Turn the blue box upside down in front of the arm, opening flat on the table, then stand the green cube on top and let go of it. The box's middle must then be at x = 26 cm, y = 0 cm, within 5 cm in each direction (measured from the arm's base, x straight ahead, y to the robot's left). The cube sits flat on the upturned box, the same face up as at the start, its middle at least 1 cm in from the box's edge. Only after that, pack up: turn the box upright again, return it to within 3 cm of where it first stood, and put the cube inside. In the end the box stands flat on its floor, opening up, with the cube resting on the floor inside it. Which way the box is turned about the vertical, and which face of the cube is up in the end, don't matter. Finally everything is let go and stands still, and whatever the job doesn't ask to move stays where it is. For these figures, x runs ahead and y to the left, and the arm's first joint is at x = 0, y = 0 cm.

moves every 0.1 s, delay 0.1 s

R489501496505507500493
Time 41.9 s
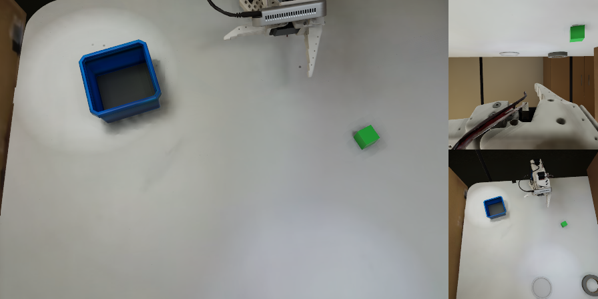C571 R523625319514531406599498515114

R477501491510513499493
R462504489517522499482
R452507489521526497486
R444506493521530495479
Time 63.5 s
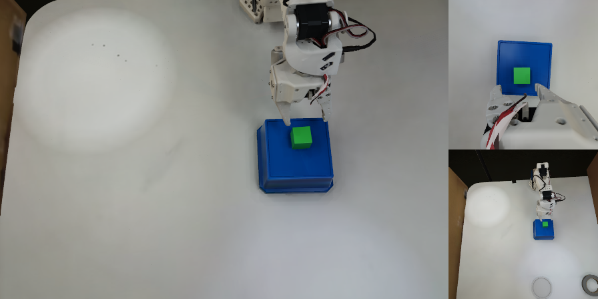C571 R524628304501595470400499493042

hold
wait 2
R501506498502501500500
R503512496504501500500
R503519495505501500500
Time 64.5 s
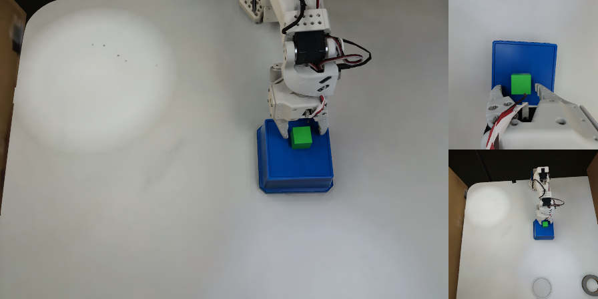C571 R524636301501596474400499493042

R502506502502500500460
R502504501502500500471
R501504501501500500478
R501503501501500500478
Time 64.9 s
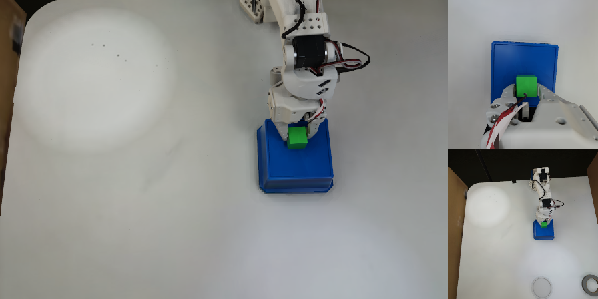C571 R524636301501597474400499493023

R502504501502500500478
R501497503500500500490
R500489505497500500490
R500485506495500499490
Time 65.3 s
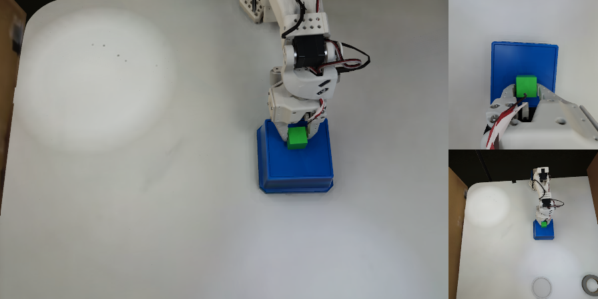C571 R524636301501597475400499493023

R500483504494501499490
R500489501496500499490
R500495500
R500497500
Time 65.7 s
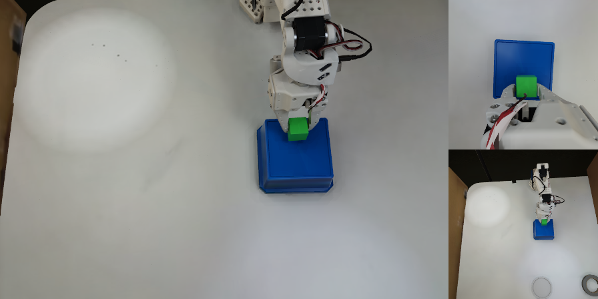C571 R524633303501596471400499493023

R501497500
R500497499
R500497499
R501498499
hold
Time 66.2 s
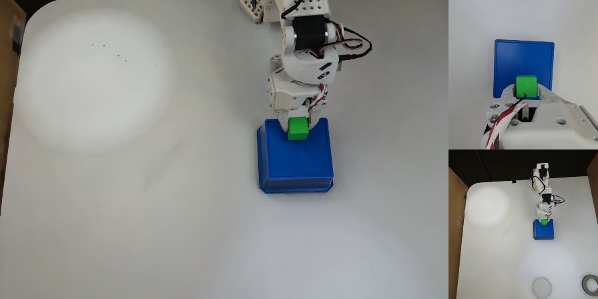C571 R524632303501596470400499493023

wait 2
R513500505501494500490
R525500511501489500490
R539501520501482500490
R545503526501478500490
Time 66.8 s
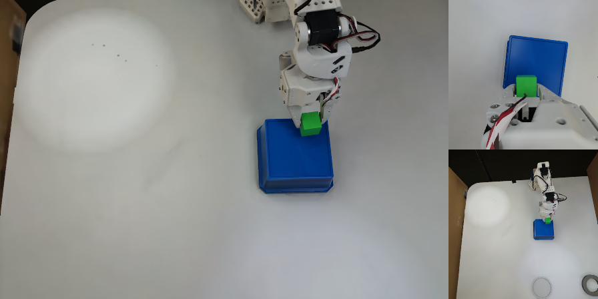C571 R532632307505596473402499480023

R546504532501475500490
R543505536501475500490
R535511534501478500490
R529517532501480500490
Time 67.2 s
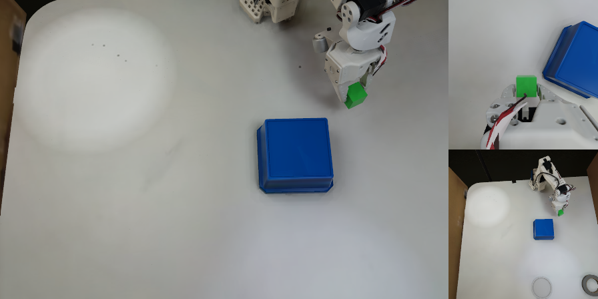C571 R547635319511596476412499453023

R516526519502488501490
R506532507502496502490
R500531502503500502490
R499529503504500503490
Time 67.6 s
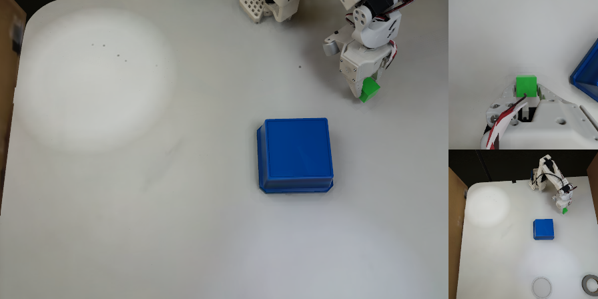C571 R553645324515596478419499441023

R500519502
R499513503
R500506502501500501520
R500503501501500501520
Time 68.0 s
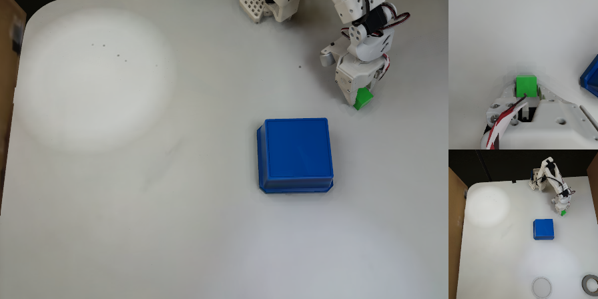C571 R553650324514597479419499441025

R500503502501500501516
R500502502
hold
R500502501
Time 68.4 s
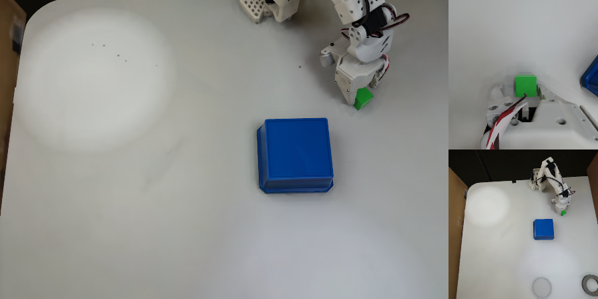C571 R553650324514597480419499441041

R500502501
hold
hold
hold
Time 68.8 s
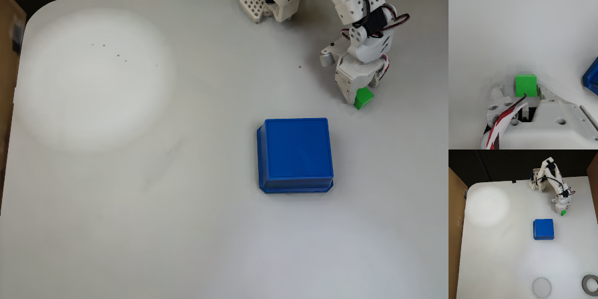C571 R553651325513597480419499441041

hold
R497490500499501499500
R495480500498502499500
R491477498495512494500
R488477495492522488500
R484485493493529486500
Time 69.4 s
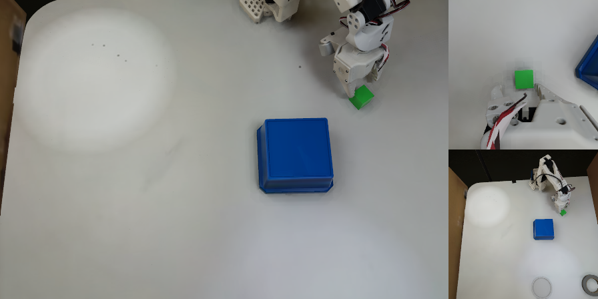C571 R550644326516596475412503454041

R485490489493532485500
R484493488495532485500
R483494488495532484500
R483495489495532483500
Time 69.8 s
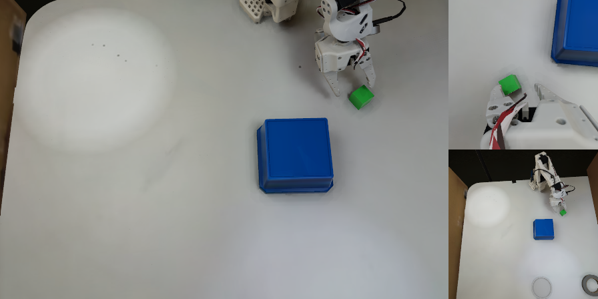C571 R545642321521589459403522497041

R482496491495531483500
R482496491495530482500
R482496491495530482500
R481497491494530481500
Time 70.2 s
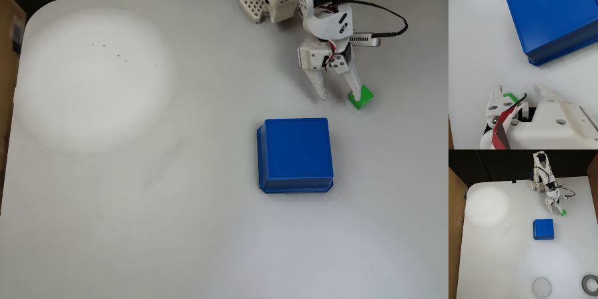C571 R539641318522580445419547536041

R480498491494529480500
R479499492494529480500
R479500493494528479500
R479502494493527479506
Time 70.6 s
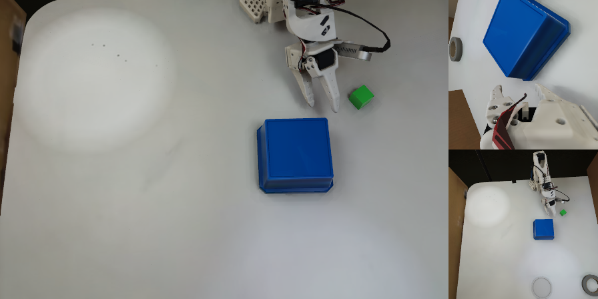C571 R533641314518569430457570558041

R479503494493527478506
R482504496495521483505
R485506499498515488500
R491504500500508494500
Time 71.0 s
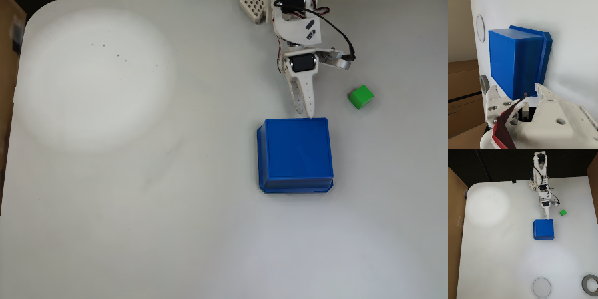C571 R527640312513557419493582557047

R495502501501503499500
R497501501
R497501500
R497500500
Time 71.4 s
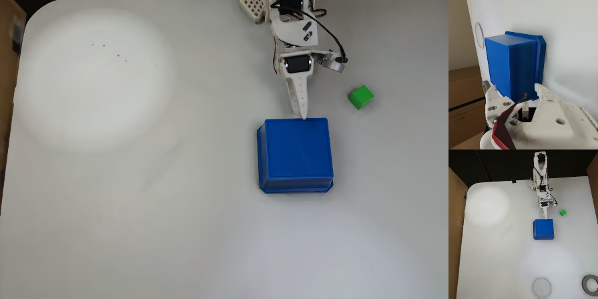C571 R526641312512557419497582557048

R497500500
hold
hold
hold
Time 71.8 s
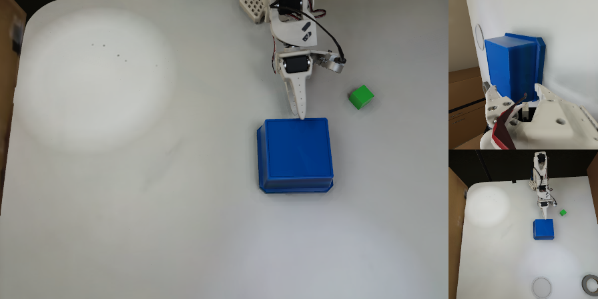C571 R525641312511557419498582557048

R500500494499501500494
R500500488499501500494
R500500480499501501492
R500499474498501501495
R500500472498501501494
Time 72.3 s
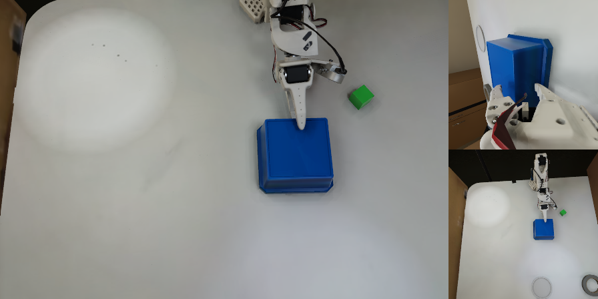C571 R526642306510557418499582557039

R500500472497500501500
R500499477497500501500
R500499483
R500499490499500500483
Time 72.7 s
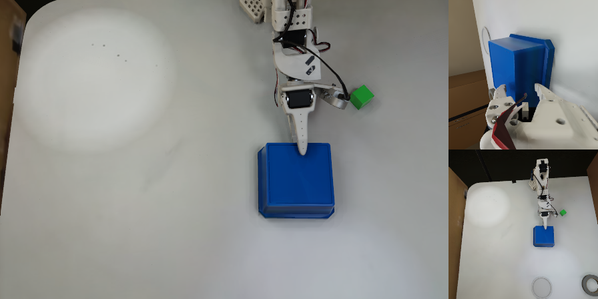C571 R526641297509554416500584554036

R500499496499500500483
R500500499499500501488
R500504501
R500505502
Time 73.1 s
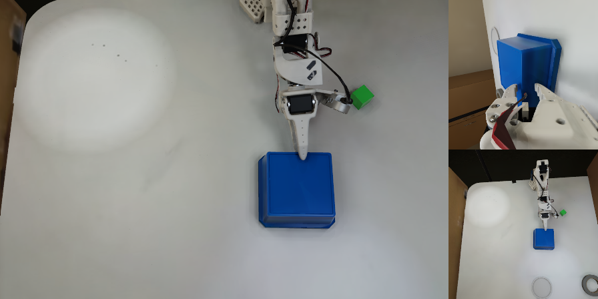C571 R526639294509549413500587549020

R500506502503500501500
R500505502
R500508504505500500500
R500512507507500500500
R500517510509500501500
R500523514512500501500
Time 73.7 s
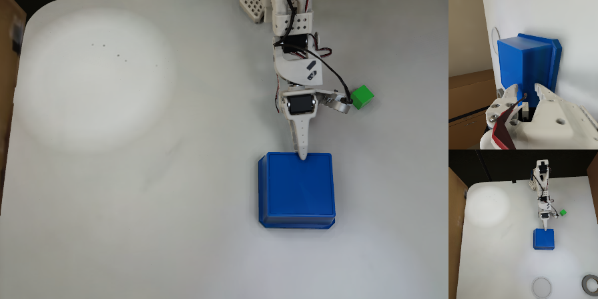C571 R526639294509550414500587550020

R500524515513500501500
R500526516514500501500
R500525515514499501500
R500524515513500501500
R500524517510499501500
R500523518507499501500
R500524521504499501500
R500523522501499501500
R499523522501499501500
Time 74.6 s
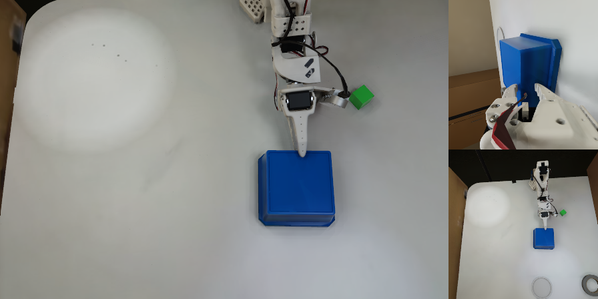C571 R526639296510539408501592539021

R499522521501499501500
R500523519501499501500
R500522518501499501500
R500522517502499502507
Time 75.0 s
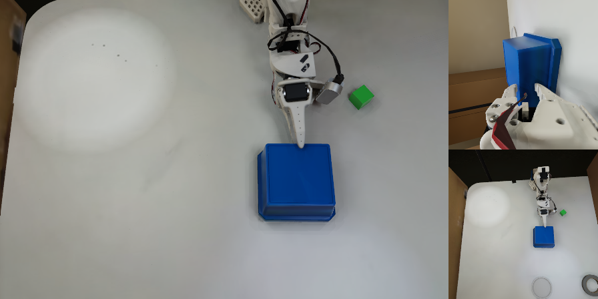C571 R525639299511522403503597522021

R500521515502499502500
R500517513503499502500
R500512510503499502500
R500509506503499501500
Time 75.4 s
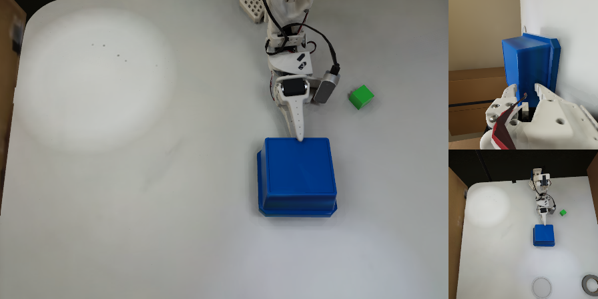C571 R525639301511511401503599512022

R501506505503499501500
R501507504504499501500
R501508505505499501500
R501509505505499501500
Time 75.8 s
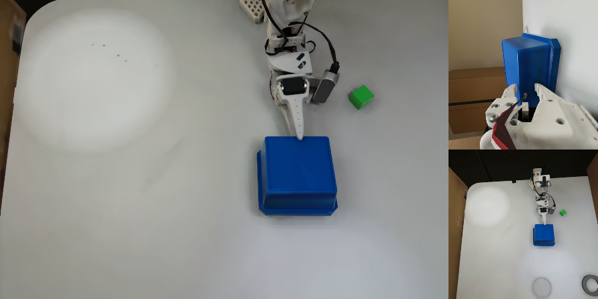C571 R525639301511510401503599511021

R501508505505499501500
R501508505505499501500
R501509505505499501500
R500508504505500501500
R500507504505500501500
R500506503504500501500
R500506503503500501500
R500504502
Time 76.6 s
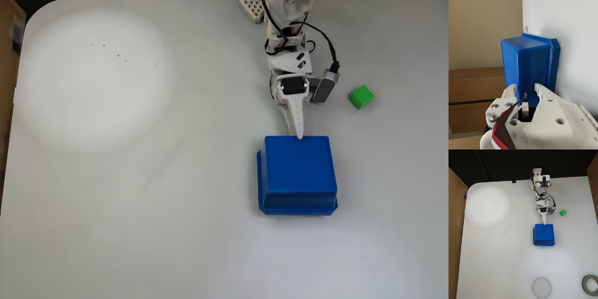C571 R525639301511511401502599511022

R500504502
R500503501
R500503501
R500503501
R500502501
R500502501
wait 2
R500501502504500500500
R500501504507500500500
R500500507510500499500
R500499508512500499500
R500498508512500499500
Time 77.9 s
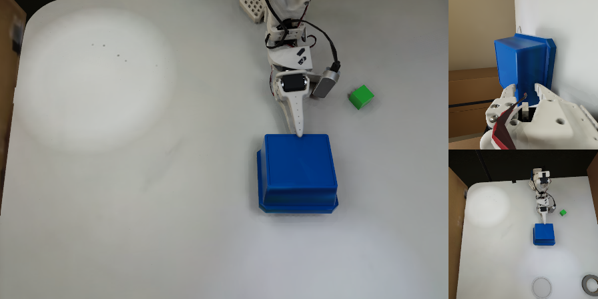C571 R525640303511520403501598521023

R501497507511500499500
R501498507511500499500
R500498507511500499500
R501497507512501499500
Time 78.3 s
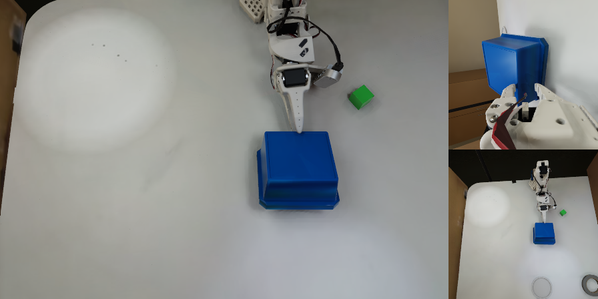C571 R525640305510537408500593537023

R501498507513501499500
R501498507513501499500
R501499506513501499500
R501498504515501500500
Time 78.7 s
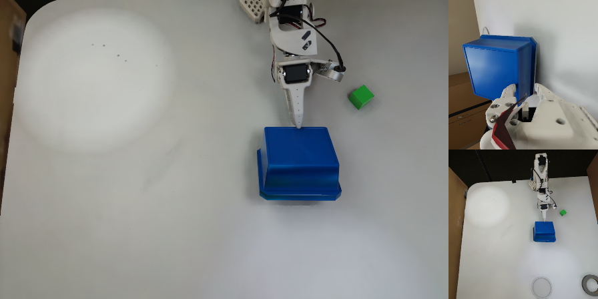C571 R525646312509567426499574567022

R502487495509501499500
R503475486504502498500
R503474484505502499514
R504473481500501499500
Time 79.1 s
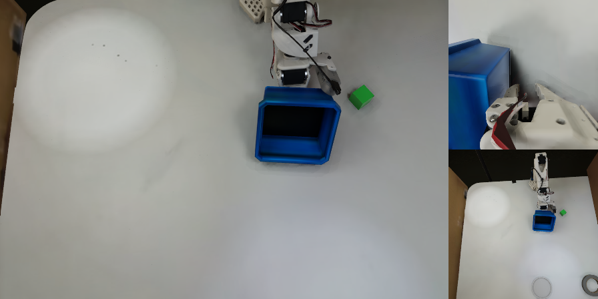C571 R524649316506587450499550587020

R504473478496501498496
R504474478489501498488
R505475477484501497491
R505475478483501497500
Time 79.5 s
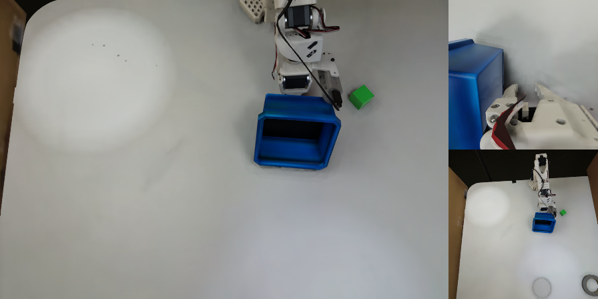C571 R524648317504593464500536593019

R504475478483500497500
R504475477483500497500
R504475478483500497500
R503480483487500498500
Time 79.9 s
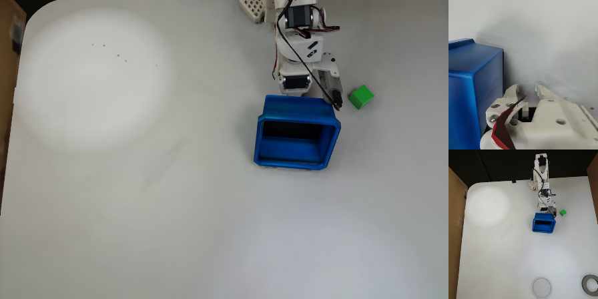C571 R524647315505592461500539592019

R502486489491500499500
R501491493494500499500
R501495496497500499500
R500497497
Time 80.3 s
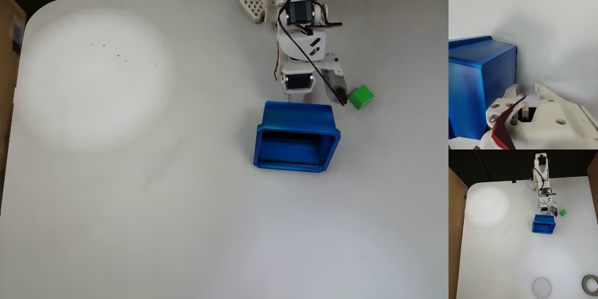C571 R525644313505589455500545589019

R500498499
hold
hold
hold
